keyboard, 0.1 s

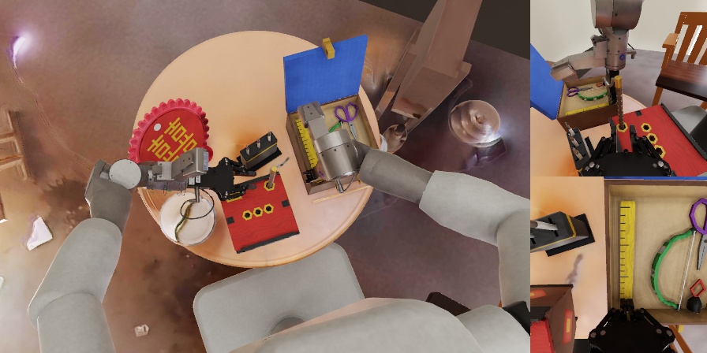R 131 1099 268, -2 100 9, 96 0 28, 3. L -30 994 232, 94 33 2, 2 0 -100, 21. Camera 1176, 0 97 24, 100 0 0

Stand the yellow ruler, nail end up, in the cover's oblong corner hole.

R> r2 w2 x3
